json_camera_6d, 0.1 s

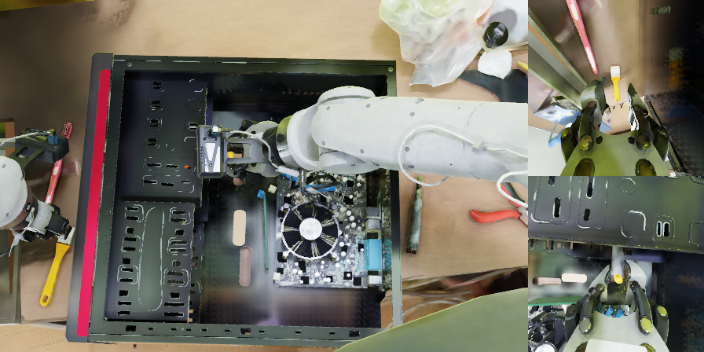R -63 -26 1040, -70 13 70, -4 -99 14, 19. L -317 78 1029, 10 29 95, 96 23 -17, 33. Camera 1079, 0 -26 -96
{"right": {"position": [-0.063, -0.026, 1.040], "rotation": [-0.712, -0.075, -0.699, -0.037, -0.989, 0.143], "gripper": 0.019}, "left": {"position": [-0.317, 0.078, 1.029], "rotation": [0.267, -0.930, 0.254, 0.958, 0.227, -0.175], "gripper": 0.033}}

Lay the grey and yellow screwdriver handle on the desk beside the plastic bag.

{"right": {"position": [-0.056, -0.032, 1.032], "rotation": [-0.712, -0.078, -0.698, -0.027, -0.990, 0.138], "gripper": 0.000}, "left": {"position": [-0.320, 0.064, 0.985], "rotation": [0.265, -0.932, 0.245, 0.958, 0.227, -0.175], "gripper": 0.033}}
